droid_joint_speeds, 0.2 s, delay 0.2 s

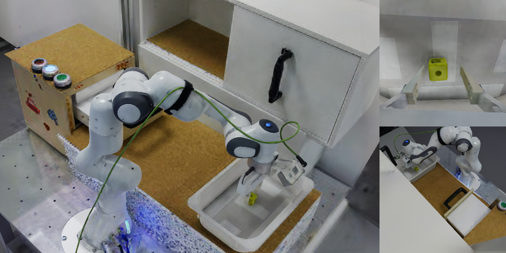R joints 18 5 -67 -126 1 127 -94, 343 -400 42, -7 -1 -100, -100 0 7, 65. Camera -630 -853 1284, 59 47 -66, 65 -76 5

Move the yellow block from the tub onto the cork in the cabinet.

[-0.43, -0.28, 0.55, -0.23, -0.99, 0.11, 0.82, 0.18]
